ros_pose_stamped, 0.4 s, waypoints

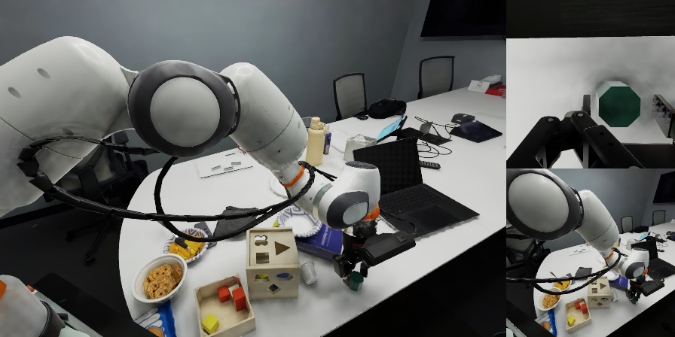R 484 -489 37, -16 -14 -98, -73 69 2, 61. Camera 23 -415 646, 77 38 -51, 42 -91 -5
pose: {position: {x: 0.4837, y: -0.4891, z: 0.0371}, orientation: {x: 0.393, y: -0.913, z: 0.035, w: 0.101}}
gripper: {position: 0.0606}

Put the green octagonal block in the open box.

pose: {position: {x: 0.4857, y: -0.4910, z: 0.0336}, orientation: {x: 0.388, y: -0.915, z: 0.037, w: 0.099}}
gripper: {position: 0.0163}
